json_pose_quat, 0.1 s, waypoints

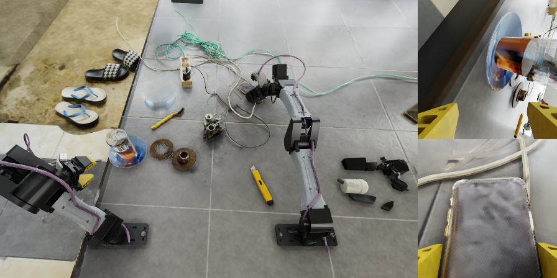R 666 -204 13, 53 52 -67, 70 -72 -1, 78. L 209 441 76, 61 -55 -57, 44 -36 82, 60. Camera -146 23 861, 53 -1 -85, 0 -100 2
{"right": {"position": [0.666, -0.204, 0.013], "rotation": [0.156, -0.849, -0.341, -0.372], "gripper": 0.078}, "left": {"position": [0.209, 0.441, 0.076], "rotation": [0.423, 0.805, 0.372, 0.184], "gripper": 0.060}}

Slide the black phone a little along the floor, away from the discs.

{"right": {"position": [0.665, -0.205, 0.010], "rotation": [0.149, -0.856, -0.332, -0.366], "gripper": 0.067}, "left": {"position": [0.208, 0.440, 0.076], "rotation": [0.424, 0.804, 0.373, 0.185]}}
